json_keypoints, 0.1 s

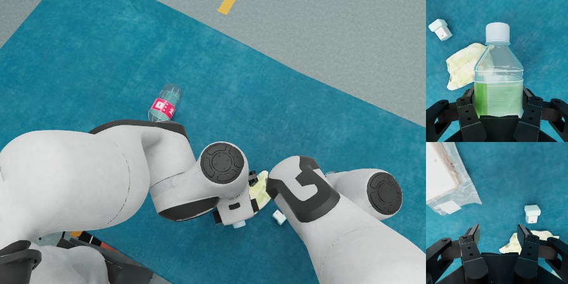R 397 -168 81, 10 22 -97, -92 39 0, 53. L 330 5 88, 11 -3 -99, -66 74 -9, 55. Camera 127 -49 1023, 30 14 -94, 43 -91 0
{"right": {"points": [385.0, -194.8, 196.9, 430.3, -182.4, 80.6, 363.1, -153.6, 80.5]}, "left": {"points": [317.3, 8.6, 207.1, 305.1, 33.0, 84.3, 355.0, -22.7, 91.3]}}

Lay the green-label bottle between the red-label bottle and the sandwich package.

{"right": {"points": [385.3, -195.1, 196.9, 430.8, -182.8, 80.6, 363.1, -153.7, 80.5]}, "left": {"points": [357.8, 11.6, 224.4, 341.7, 24.3, 102.4, 390.5, -11.7, 107.3]}}
